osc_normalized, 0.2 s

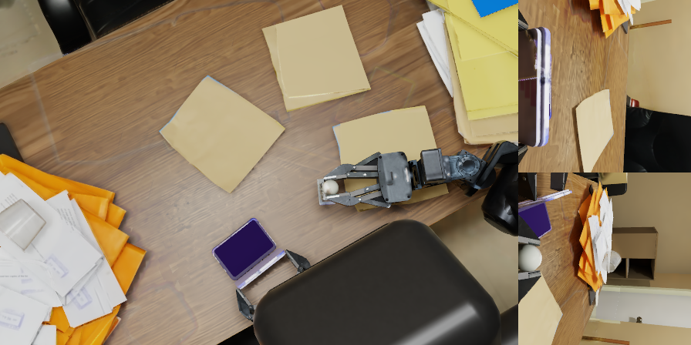R 233 -132 102, 35 93 -10, 94 -35 3, 25. L 176 37 37, 94 15 -30, 16 -99 0, 97. Camera 159 48 1157, 14 -8 -99, -48 -88 0

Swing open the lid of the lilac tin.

[0.003, -0.338, -0.004, 0.003, -0.004, -0.336, 0.78, 0.000, 0.000, 0.000, 0.000, 0.000, 0.000, -0.70]
